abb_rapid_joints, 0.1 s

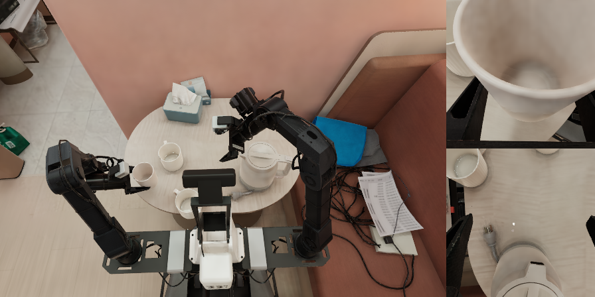R joints 38 110 -112 63 24 -45, 273 -30 268, 6 59 -81, 100 -4 4, 100. L joints 24 109 -40 42 -66 117, 227 261 115, 23 -89 -40, -97 -24 -2, 71. Camera -162 -13 963, 52 -2 -86, -3 -100 0
T_ROB_R: MoveAbsJ [37.8,110.5,-111.9,62.7,24.2,-44.5], vmax, fine, tool0;
T_ROB_R: g_MoveTo 100.3;
T_ROB_L: MoveAbsJ [23.6,109.1,-39.7,42.1,-66.0,117.4], vmax, fine, tool0;
T_ROB_L: g_MoveTo 70.7;

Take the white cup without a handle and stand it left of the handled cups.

T_ROB_R: g_MoveTo 100.8;
T_ROB_L: MoveAbsJ [29.0,116.9,-40.0,46.0,-64.2,128.4], vmax, fine, tool0;
T_ROB_L: g_MoveTo 57.4;
